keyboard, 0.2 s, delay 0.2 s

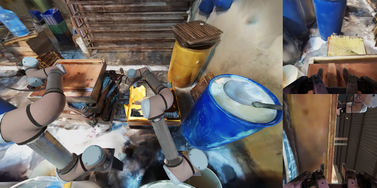R -359 702 827, -94 -13 32, 13 -99 -4, 44. L -915 655 614, -56 83 2, 3 0 100, 52. Camera 1724, -2 78 62, 100 2 0

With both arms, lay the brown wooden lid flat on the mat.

R> x1 L> a1 f2
